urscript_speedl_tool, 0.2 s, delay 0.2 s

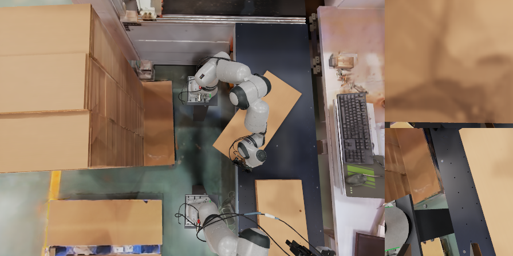R 533 1170 -447, -44 82 37, 80 54 -25, 57. L 338 1504 -57, -17 96 -22, 80 0 -60, 81. Camera 1513, 0 99 15, 100 0 0

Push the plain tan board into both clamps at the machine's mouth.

speedl(in_tool([0.000, 0.000, 0.000, 0.00, 0.00, 0.00]), a=5) # right
rq_move(92) # right
speedl(in_tool([0.083, 0.025, -0.008, -0.01, -0.01, -0.05]), a=5) # left
rq_move(25) # left
